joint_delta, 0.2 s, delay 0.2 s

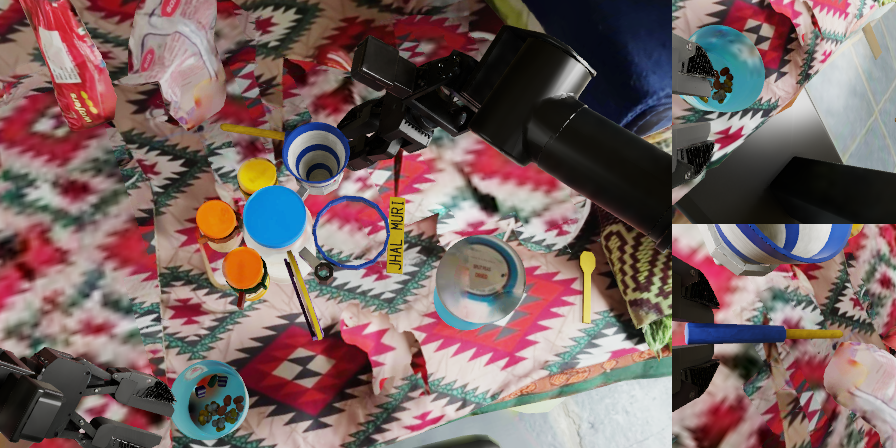R joints -55 -35 64 -73 -30 32 40, 569 -101 67, 25 58 -77, 92 -40 -1, 19. L joints -73 74 -110 -101 19 -29 -58, 237 209 103, -37 -61 -70, -81 58 -8, 24. Camera 158 6 865, 34 -8 -94, -23 -97 0

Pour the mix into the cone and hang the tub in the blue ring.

R482485492472490528509481 L500500500500500500500501
